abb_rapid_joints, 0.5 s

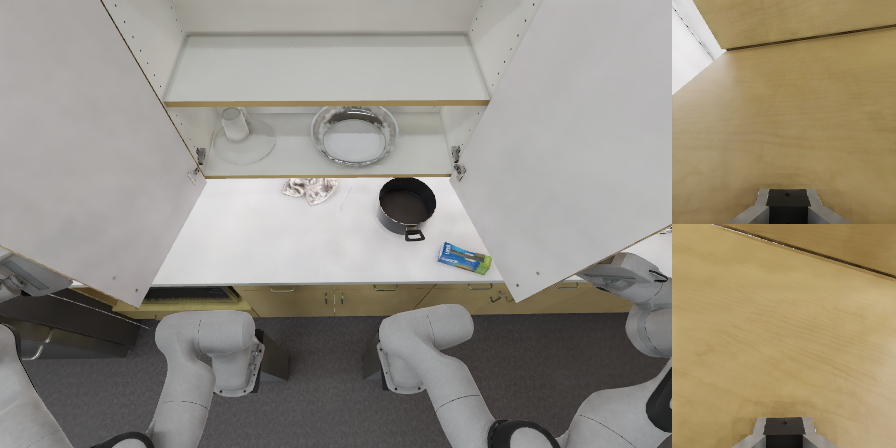R joints 10 -70 -72 -122 34 75 30, 128 -607 558, 48 87 11, 36 -8 -93, 0. L joints 1 -69 57 -129 -26 80 39, 131 541 569, 56 -80 -22, 9 -21 97, 0. Camera -160 -46 1230, 48 -1 -88, -1 -100 1
T_ROB_R: MoveAbsJ [10.0,-70.0,-72.4,-121.6,33.6,75.3,29.5], vmax, fine, tool0;
T_ROB_R: g_MoveTo 0.0;
T_ROB_L: MoveAbsJ [1.3,-69.4,57.3,-128.8,-25.7,79.6,39.5], vmax, fine, tool0;
T_ROB_L: g_MoveTo 0.0;

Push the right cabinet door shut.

T_ROB_R: MoveAbsJ [7.2,-70.1,-70.8,-125.0,34.5,76.8,28.7], vmax, fine, tool0;
T_ROB_L: MoveAbsJ [1.4,-69.4,57.2,-128.8,-25.7,79.6,39.5], vmax, fine, tool0;
